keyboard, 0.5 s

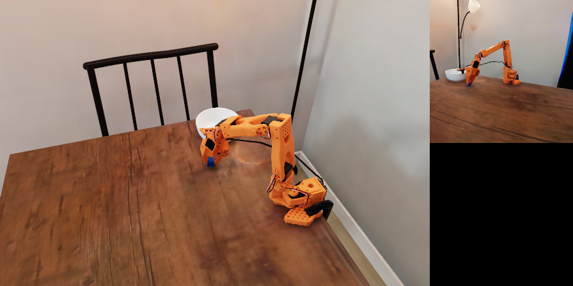R -5 632 627, -22 96 19, -95 -17 -25, 19. Camera 648, 0 67 74, 100 0 0

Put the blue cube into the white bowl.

> a2 r29 w4 i1 q1 j1 x19
